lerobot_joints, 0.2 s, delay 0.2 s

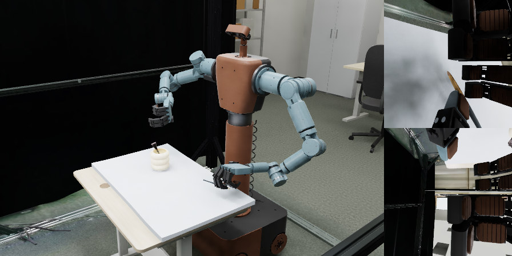R joints 145 -34 -3 105 -113 -19 -90, 435 -261 211, 82 -51 -25, -57 -76 -31, 47, tips -74 -71 110, -81 -127 117, -60 -142 115, -14 -81 61, 5 -92 53. L joints -92 -51 -27 79 -72 64 -135, 385 322 43, 24 7 -97, 95 21 25, 7, tips -70 86 96, -68 104 102, -43 106 96, -12 82 59, 8 92 53. Camera 1334 1478 884, -53 -78 -34, -83 56 0
{"right_j1.pos": 145.2, "right_j2.pos": -34.2, "right_j3.pos": -3.4, "right_j4.pos": 105.0, "right_j5.pos": -113.3, "right_j6.pos": -18.8, "right_j7.pos": -89.7, "right_grip.pos": 32, "right_thumb_x.pos": -73.8, "right_thumb_y.pos": -71.3, "right_thumb_z.pos": 109.9, "right_index_x.pos": -81.1, "right_index_y.pos": -126.5, "right_index_z.pos": 116.6, "right_middle_x.pos": -59.9, "right_middle_y.pos": -141.8, "right_middle_z.pos": 115.1, "right_ring_x.pos": -14.2, "right_ring_y.pos": -81.3, "right_ring_z.pos": 60.7, "right_little_x.pos": 5.5, "right_little_y.pos": -91.9, "right_little_z.pos": 53.2, "left_j1.pos": -91.9, "left_j2.pos": -50.9, "left_j3.pos": -27.1, "left_j4.pos": 78.9, "left_j5.pos": -72.4, "left_j6.pos": 64.3, "left_j7.pos": -135.0, "left_grip.pos": 5, "left_thumb_x.pos": -69.7, "left_thumb_y.pos": 86.0, "left_thumb_z.pos": 95.6, "left_index_x.pos": -67.7, "left_index_y.pos": 103.5, "left_index_z.pos": 101.7, "left_middle_x.pos": -42.6, "left_middle_y.pos": 106.0, "left_middle_z.pos": 96.3, "left_ring_x.pos": -12.0, "left_ring_y.pos": 81.6, "left_ring_z.pos": 59.2, "left_little_x.pos": 8.3, "left_little_y.pos": 91.7, "left_little_z.pos": 52.7}

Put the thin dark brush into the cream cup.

{"right_j1.pos": 153.0, "right_j2.pos": -26.4, "right_j3.pos": -10.2, "right_j4.pos": 107.3, "right_j5.pos": -123.3, "right_j6.pos": -22.2, "right_j7.pos": -76.7, "right_grip.pos": 34, "right_thumb_x.pos": -73.8, "right_thumb_y.pos": -71.7, "right_thumb_z.pos": 109.5, "right_index_x.pos": -80.7, "right_index_y.pos": -125.8, "right_index_z.pos": 116.5, "right_middle_x.pos": -59.6, "right_middle_y.pos": -141.0, "right_middle_z.pos": 115.0, "right_ring_x.pos": -14.2, "right_ring_y.pos": -81.3, "right_ring_z.pos": 60.7, "right_little_x.pos": 5.5, "right_little_y.pos": -91.8, "right_little_z.pos": 52.8, "left_j1.pos": -91.9, "left_j2.pos": -50.9, "left_j3.pos": -27.1, "left_j4.pos": 78.7, "left_j5.pos": -72.4, "left_j6.pos": 64.2, "left_j7.pos": -135.0, "left_grip.pos": 4, "left_thumb_x.pos": -69.7, "left_thumb_y.pos": 85.9, "left_thumb_z.pos": 95.8, "left_index_x.pos": -67.9, "left_index_y.pos": 104.1, "left_index_z.pos": 102.1, "left_middle_x.pos": -42.6, "left_middle_y.pos": 106.1, "left_middle_z.pos": 96.3, "left_ring_x.pos": -12.0, "left_ring_y.pos": 81.8, "left_ring_z.pos": 59.5, "left_little_x.pos": 8.3, "left_little_y.pos": 91.7, "left_little_z.pos": 52.8}
